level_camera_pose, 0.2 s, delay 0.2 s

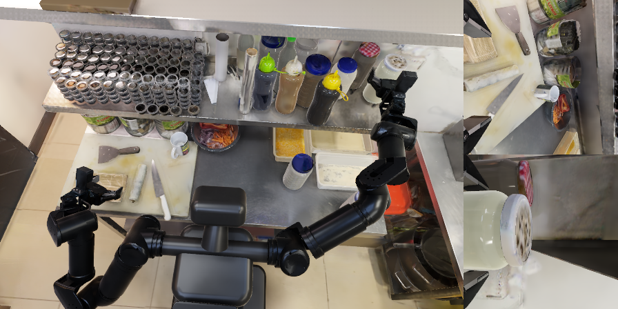R 619 799 824, 16 0 99, 99 1 -16, 107. L -453 1050 452, 35 60 72, 90 -2 -43, 107. Camera 1275, 2 87 49, 100 -2 0
R655700456516500599599501484107 L387762363535560572590498457107

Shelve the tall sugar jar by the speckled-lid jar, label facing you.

R654700449516500599599500484106
